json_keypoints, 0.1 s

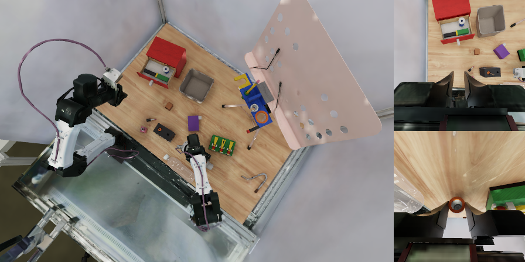R 191 -159 35, -1 -15 -99, 100 2 -2, 41. L 215 329 289, 75 0 -66, 1 -100 0, 25. Camera 170 -107 1087, 13 8 -99, 60 -80 1
{"right": {"points": [192.2, -141.3, 153.3, 159.8, -159.8, 35.2, 221.3, -158.3, 34.1]}, "left": {"points": [125.3, 328.3, 368.3, 215.3, 306.3, 288.8, 215.0, 351.1, 288.8]}}

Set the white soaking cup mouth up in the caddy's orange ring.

{"right": {"points": [211.9, -161.2, 209.4, 206.5, -174.7, 89.9, 226.5, -175.1, 90.7]}, "left": {"points": [125.3, 328.3, 368.3, 215.3, 306.2, 288.8, 215.0, 351.3, 288.7]}}
